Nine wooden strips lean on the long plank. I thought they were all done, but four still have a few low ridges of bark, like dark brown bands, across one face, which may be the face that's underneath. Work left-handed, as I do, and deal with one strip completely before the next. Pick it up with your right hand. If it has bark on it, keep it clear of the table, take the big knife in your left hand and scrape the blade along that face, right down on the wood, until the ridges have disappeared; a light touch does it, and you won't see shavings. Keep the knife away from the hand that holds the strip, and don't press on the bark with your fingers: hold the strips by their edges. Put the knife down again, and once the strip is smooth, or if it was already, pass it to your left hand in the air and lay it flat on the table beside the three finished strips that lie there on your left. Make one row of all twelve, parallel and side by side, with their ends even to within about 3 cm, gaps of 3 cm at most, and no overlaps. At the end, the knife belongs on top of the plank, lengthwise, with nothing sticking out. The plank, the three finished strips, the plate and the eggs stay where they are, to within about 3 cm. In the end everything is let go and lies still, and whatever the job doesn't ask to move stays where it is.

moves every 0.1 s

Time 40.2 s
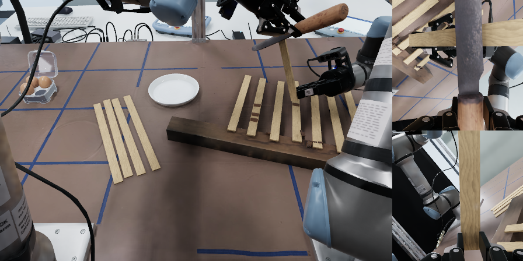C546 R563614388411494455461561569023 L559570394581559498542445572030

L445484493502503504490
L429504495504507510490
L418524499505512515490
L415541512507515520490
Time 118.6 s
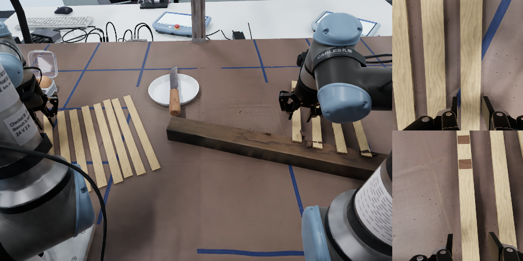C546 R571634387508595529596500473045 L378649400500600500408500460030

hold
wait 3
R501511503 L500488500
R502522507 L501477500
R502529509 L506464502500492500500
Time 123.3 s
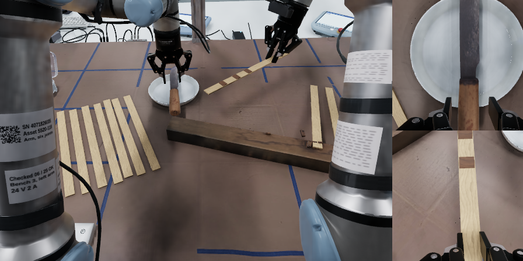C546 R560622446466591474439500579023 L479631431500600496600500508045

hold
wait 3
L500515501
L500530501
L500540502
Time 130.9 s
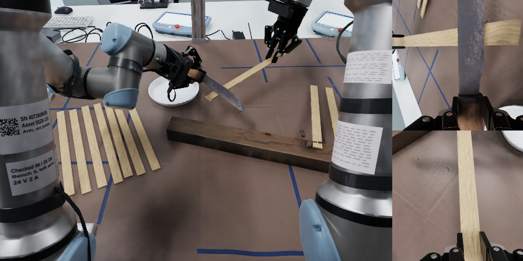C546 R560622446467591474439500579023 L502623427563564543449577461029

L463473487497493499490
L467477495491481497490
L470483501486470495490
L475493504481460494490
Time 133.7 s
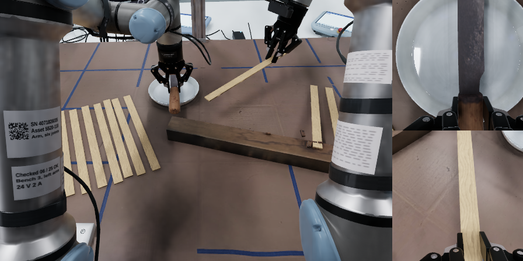C546 R560622446467591474439500579023 L480641431500600497600500507030

L499508499499498500516
R496500497500502501490 L499489499499499500514
R493501493500504501490 L499470499
R487502489499508502490 L500457499500511500500
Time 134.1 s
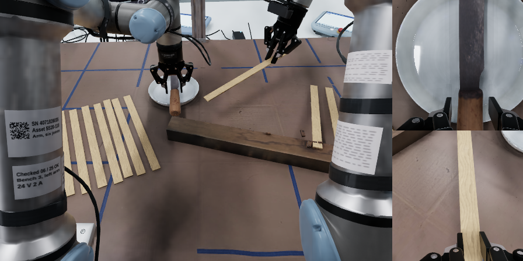C546 R559623445466590474440500580023 L480640431500600496600500508045

R483502485499510502490 L501447499501523499500
R478503481499513502490 L504447498501536499500
R474504477499515503490 L506449497501546499500
R470504474499518503490 L511453494501551499500
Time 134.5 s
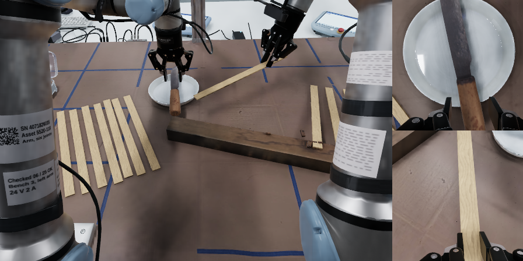C546 R555624441462589477449500586023 L480628430500600497598499483045

R468505472499519504490 L514455493501554499500
R467505471499520504490 L520461489501556499500
R466505470498520504490 L524465487501556499500
R468505471498519504490 L530474484502557499500
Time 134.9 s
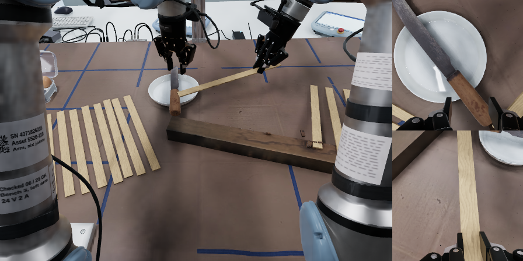C546 R547625435456588483463499593023 L484619428500600498581499441045

R469505473498518504490 L534481482502557499500
R473504476499516503490 L536489481502556499500
R476503479499514503490 L537496481502555500500
R480502483499511502490 L533500483501548500500
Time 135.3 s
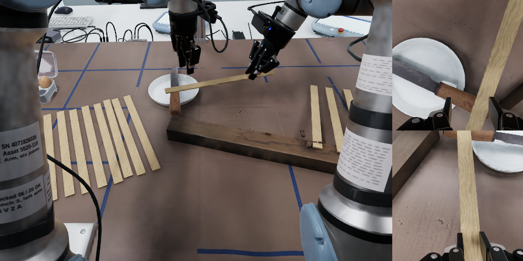C546 R540626429451586488477500597023 L493615424500600499545499411045

R484502486499509502490 L528502485501541500500
R489501490500506501490 L519502489500529500500
R493501494500504501490 L512502493500518500500
R496500497 L506502495500510500500
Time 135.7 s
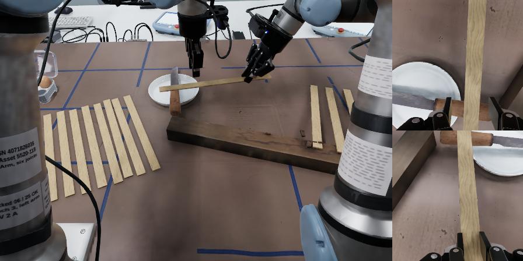C546 R537627426449586491483500598023 L498616421500600500520500402045

R497499498 L503502497500505500500
R498499499 L501502498
L501501499
hold
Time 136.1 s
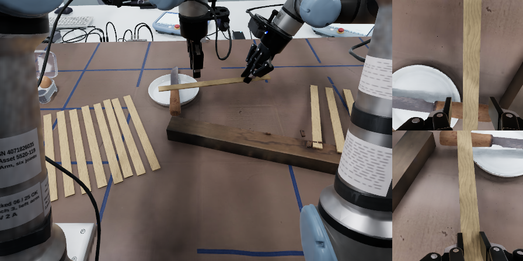C546 R536627426449586491483500599023 L499616420500600500517500401045

hold
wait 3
L500514499
L500527498
L500535498
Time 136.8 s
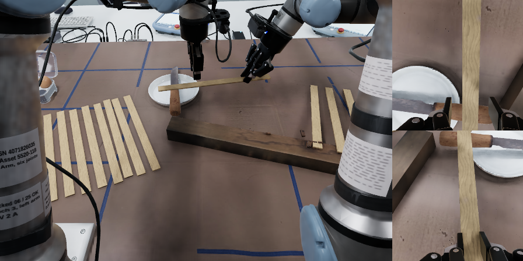C546 R536627426449586492483500599023 L499619420500600500516500401045

L500539497500501501500
L500530498
L500520498
L500511499500501500460
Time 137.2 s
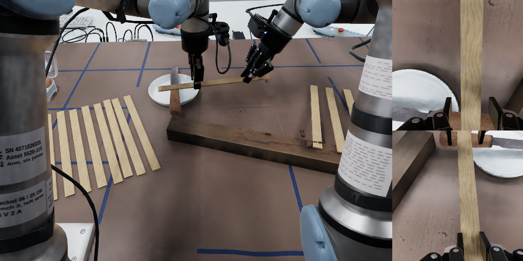C546 R536627426449586491483500599023 L499626419499600500516500401045

L500506500500500500460
L500503500500500500460
hold
L500501500500500500467
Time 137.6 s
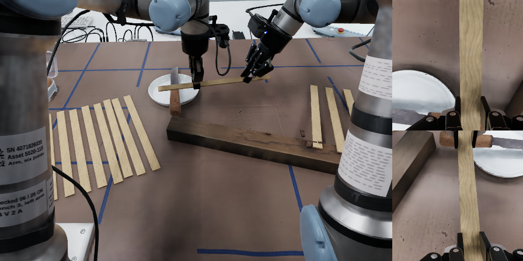C546 R536627426449586491483500599023 L499627419499600500516500401024

L500500500500500500476
L500500500500500500476
L499500500500500500476
R500500500500500500522
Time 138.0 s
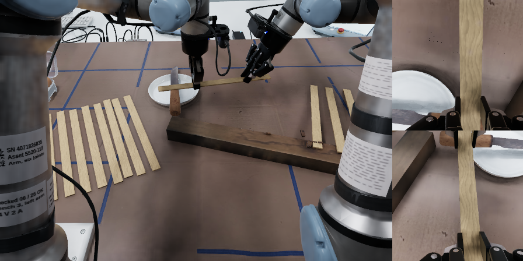C546 R536627426449586491483500599023 L499627419499600500516500401024

R500500500500500500522
R508489501499503499522
R515477502499505499522
R526468495496518496521 L484499495500502500490
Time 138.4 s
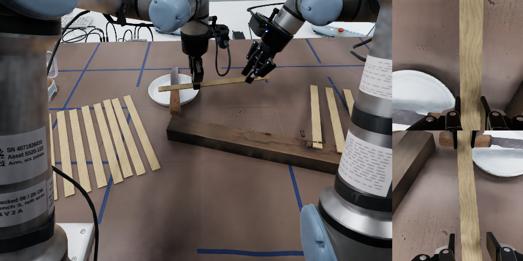C546 R538625426449586492485501599043 L498627419499600500516500401024

R535462487494529493505 L469499491500503500490
R540468474491539491490 L445499483500511500490
R543475462489545490490 L427498477500518500490
R542485454488549490490 L413499473500524500490
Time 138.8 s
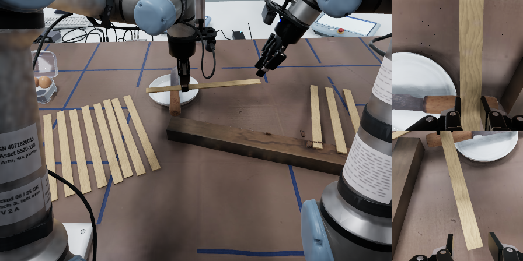C546 R546617421454589500514508599042 L487628416499600499508499400024

R541493448488550489490 L404499470500528499490
R539500444488551489500 L400500468501530499490
R538505441488552489500 L398500467501531499490
R537507440488552489500 L398500466501532499490
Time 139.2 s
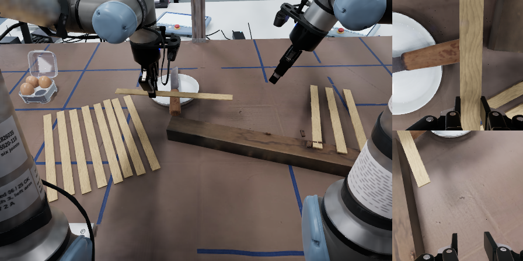C546 R555616408464593507554514583035 L463628410499600500484499401024

R537509439488552489500 L397500466501532500490
R537509439488552489500 L397500466500532500490
R537510439488552489500 L397500466500532500490
R536510439488552488500 L397501466500532500490
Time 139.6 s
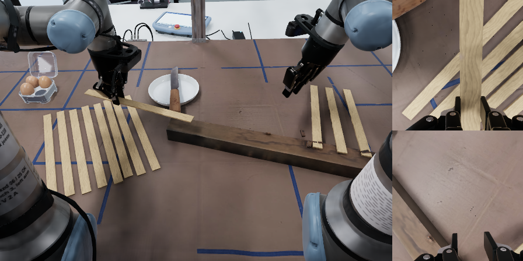C546 R564618393476597510585515551035 L437628403500600500458499409024

R536511439488552488500 L397501467500532500490
R536514439488552488500 L397501467500532500490
R535516439488552488500 L397500467501532500490
R533524443488551489500 L397500466501532500490
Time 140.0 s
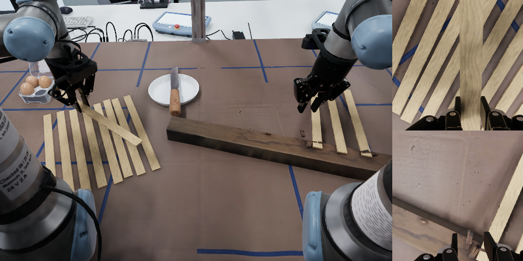C546 R572621378490599507599510509035 L412628396500600500436499423024

R531530446489550489500 L397500466501532500490
R524536459491539491500 L399509467500532500490
R517540470494527494500 L400518468500532500490
R510532482497516496500 L417540473500529500490
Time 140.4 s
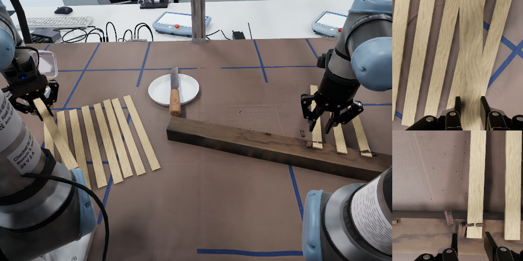C546 R577629368499600501597502475035 L387630389500600500418500443024

R506523490498509498500 L432559478500526500490
R503513494499504499500 L455563485500519500490
R501507497 L473561491500512500490
R501504498 L486544495500507500514
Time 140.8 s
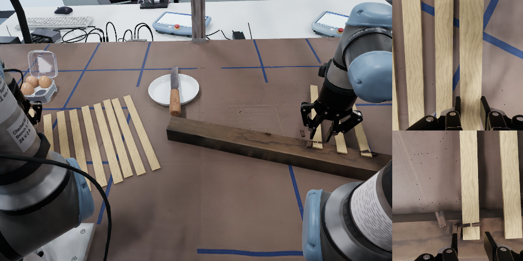C546 R578633366500600500595500470035 L374644385500600500409500458024

R500502499 L494529497500503500507
L497516499500502500507
L499508500500501500507
L499495500
